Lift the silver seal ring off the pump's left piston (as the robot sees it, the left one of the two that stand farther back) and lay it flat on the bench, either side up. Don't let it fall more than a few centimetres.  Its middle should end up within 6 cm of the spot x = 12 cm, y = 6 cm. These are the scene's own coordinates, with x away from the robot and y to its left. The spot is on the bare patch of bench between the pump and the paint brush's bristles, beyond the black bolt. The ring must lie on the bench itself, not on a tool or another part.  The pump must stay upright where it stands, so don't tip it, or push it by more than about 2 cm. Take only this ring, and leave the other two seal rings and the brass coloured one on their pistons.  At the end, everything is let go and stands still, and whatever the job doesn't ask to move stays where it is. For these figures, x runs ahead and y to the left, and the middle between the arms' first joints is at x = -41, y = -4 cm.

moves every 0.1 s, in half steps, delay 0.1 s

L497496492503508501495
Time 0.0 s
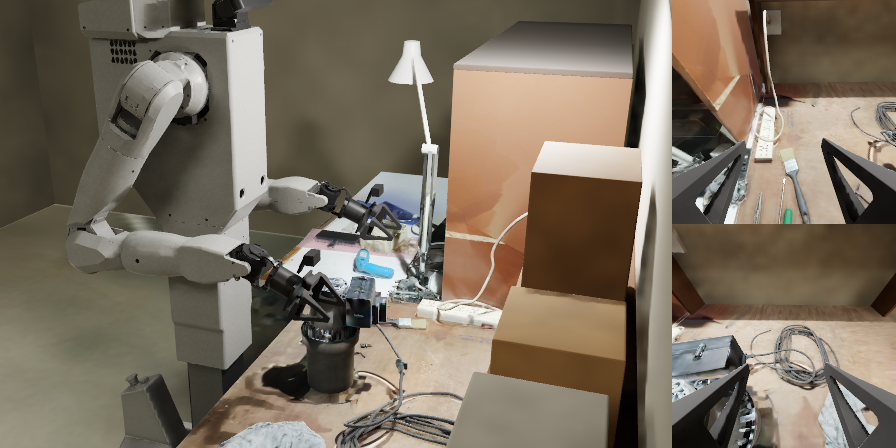C520 R500689624586539468466499406089e353674684 L541686740587538469466502406089e391674791

L495494485506516500495
L488486466511526500492
L483478453515534501495
L477472442515538501492
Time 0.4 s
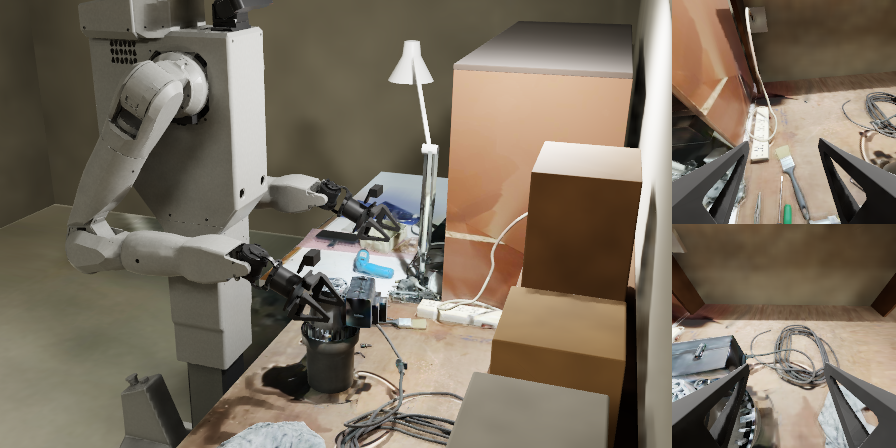C520 R500689624586539468466499406089e353674684 L538686733580542457451505413079e395674798

L483466447516538498495
L483470447516536498493
L482472445515538499500
L482474445515538499493
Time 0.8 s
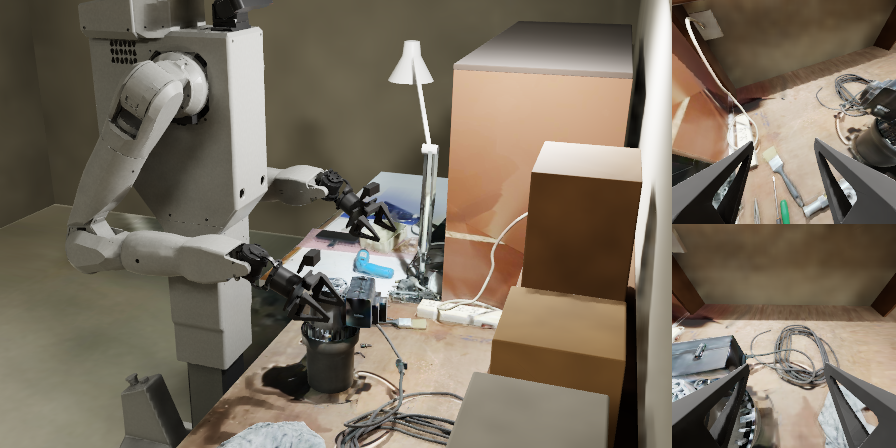C520 R500689624586539468466499406089e353674684 L532681721566548442430512430069e407673811

L484474449516536498495
L484472449516536498492
L482472445515538499495
L483474447516536496493
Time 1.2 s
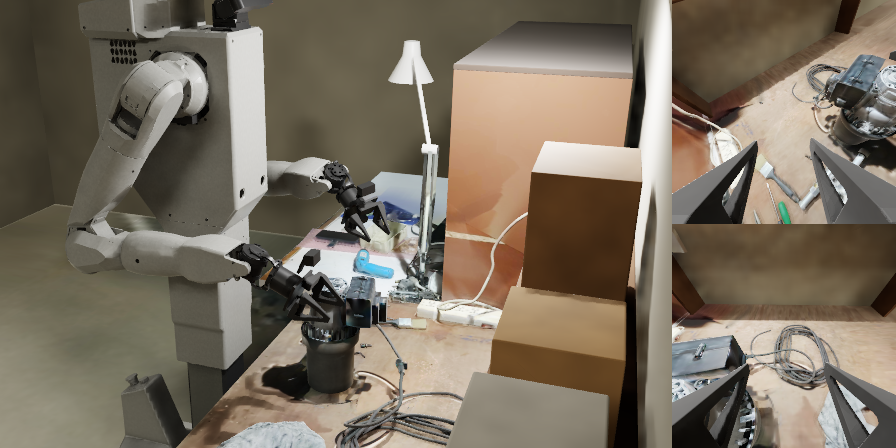C520 R500689624586539468466499406089e353674684 L526678710548555431413516453059e424672820

L486476450516536496500
L484476449516536498493
L486476450516536498495
L488476449516536496492
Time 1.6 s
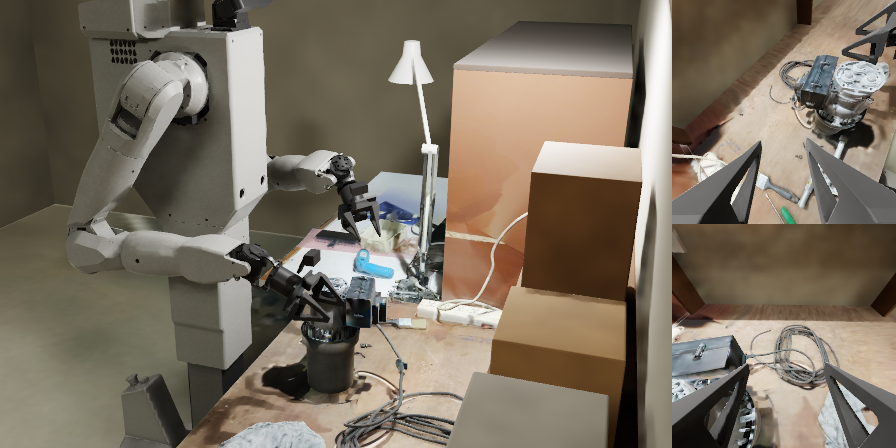C520 R500689624586539468466499406089e353674684 L520674698529562427404519478049e444670823

L487480447516538496495
L486480443516540498493e627478480
L483480440516542498500e629476468
L481482435518544498494e633472456
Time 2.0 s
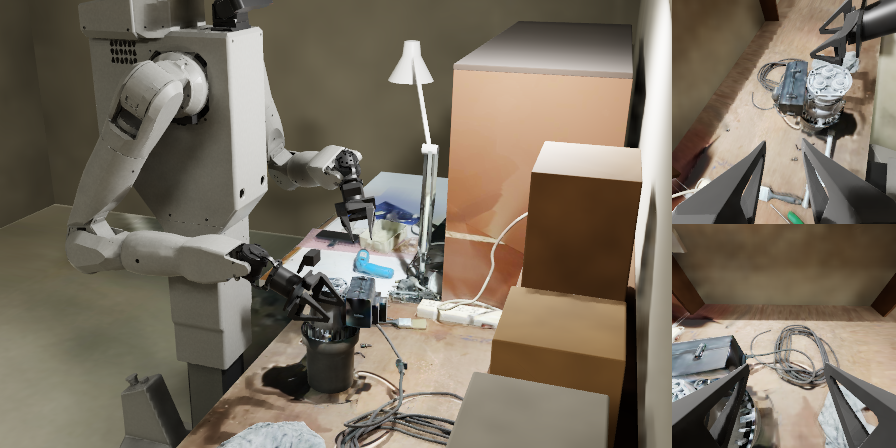C520 R500689624586539468466499406089e353674684 L514672689512568427402519502039e462668821

L479482429519546500500e638468446
L475484426521548499500e640464434
L474484422521552499500e642462421
L472486417523556498500e641460407
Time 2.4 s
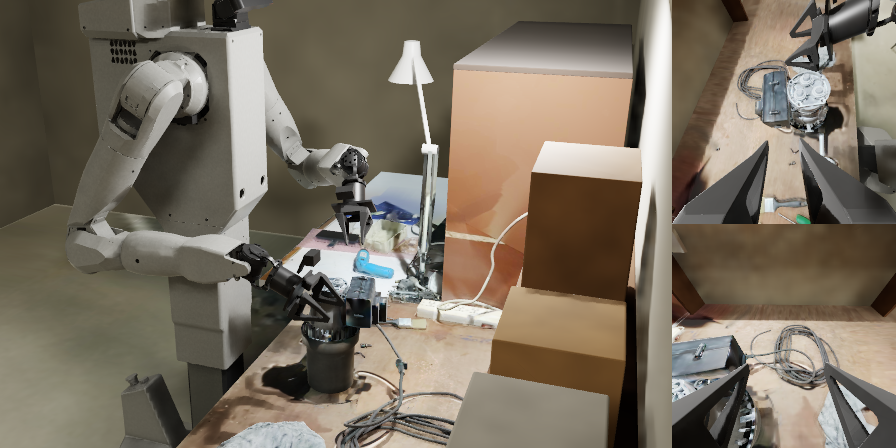C520 R500689624586539468466499406089e353674684 L509672681496574433404516524035e477665814

L467488410523558498500e638458393
L465492409523560500500e632456384
L465496410523562500500e622454379
L479496429518548498500e595462399
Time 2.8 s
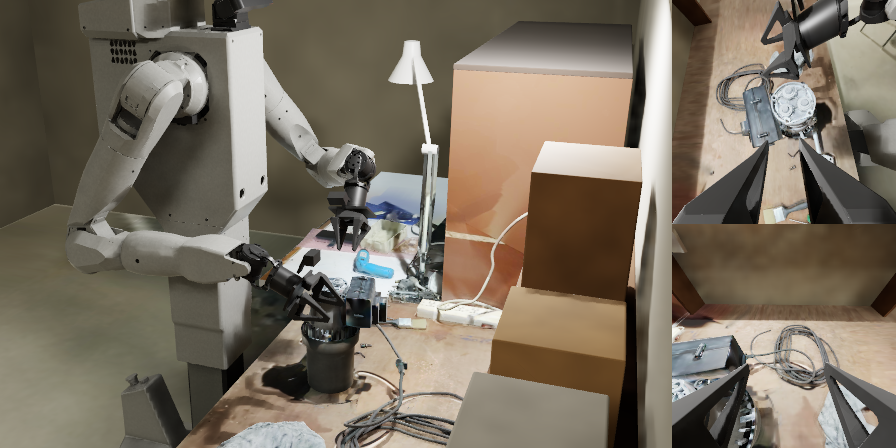C520 R500689624586539468466499406089e353674684 L504672671479579442413511547035e491661803

L484502438518546498500e584462404
L489504447516542496500e569466413
L498502460512530498500e548474434
L505502473508524497500
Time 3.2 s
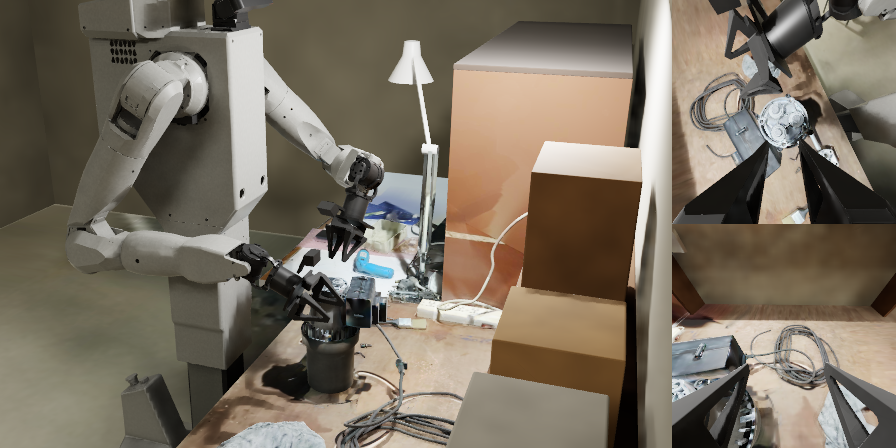C520 R500689624586539468466499406089e353674684 L499675662466584459428505570035e502656790

L503506484506522500500
L502514493508520499500
L505506492504512501500
L504504492504510499500
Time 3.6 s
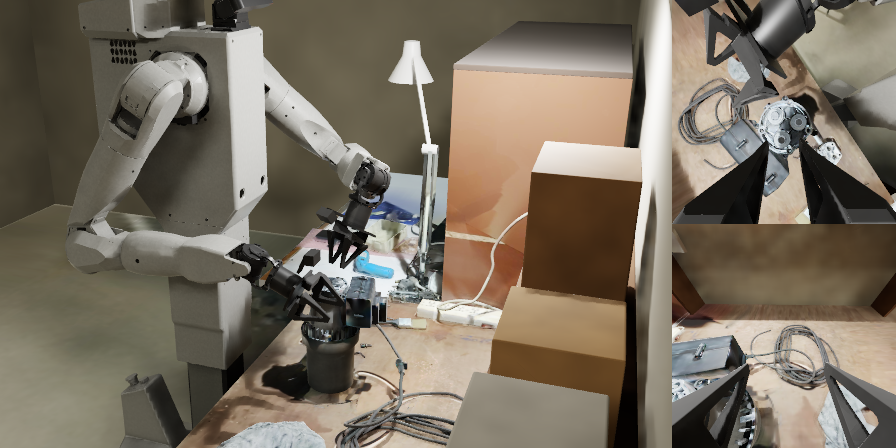C520 R500689624586539468466499406089e353674684 L499677660461586467438502579035e507653783

L502508495504510499500e528474490
L503510497504510501500e530470494
L508504499
L516498496
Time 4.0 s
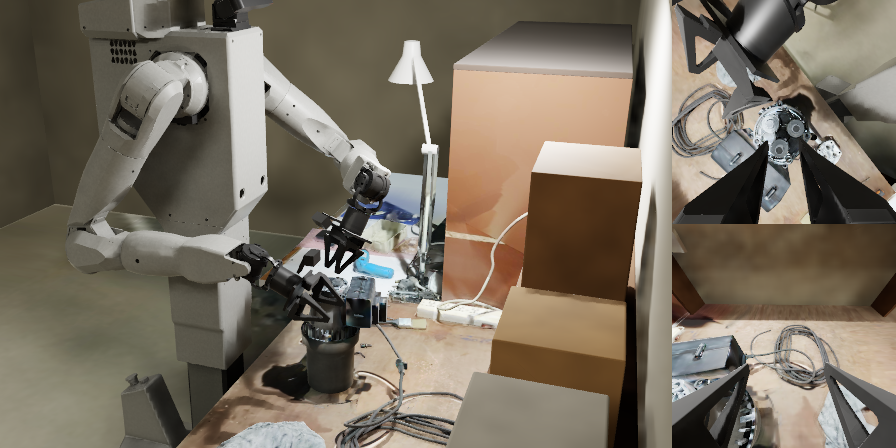C520 R500689624586539468466499406089e353674684 L498679659458586472444499583035e510650781

L508500499
L506500500
L507500502
L506500500
L504500501
hold
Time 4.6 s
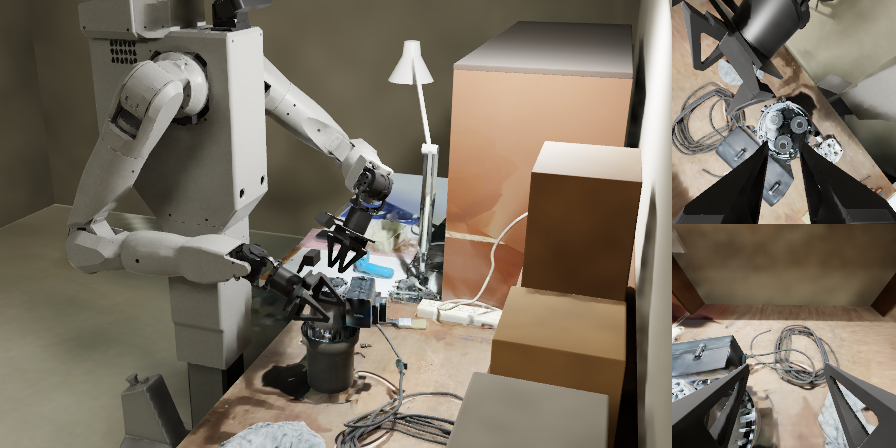C520 R500689624586539468466499406089e353674684 L498679659458586472444499583035e511650781

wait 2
L501500502
L499504503
L499510503
L497516503
L497516503e505494509
L498522505e505494509
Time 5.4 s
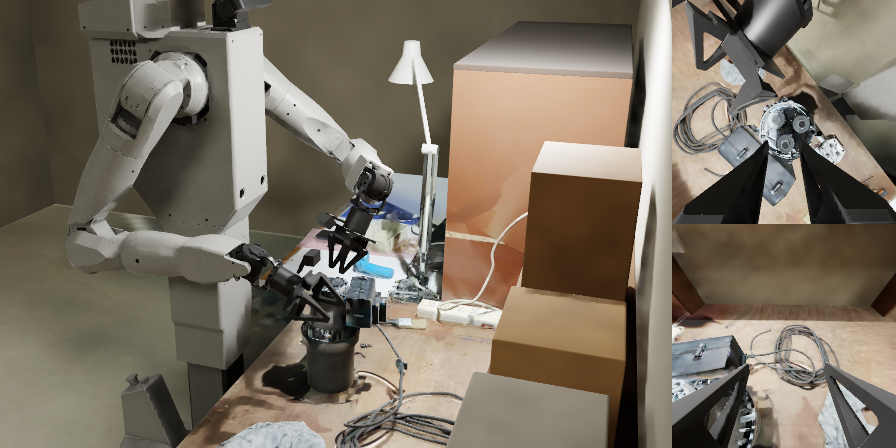C520 R500689624586539468466499406089e353674684 L498680659459586471443501582035e511650781

L498520507
L505510502
L503512501
L501516502
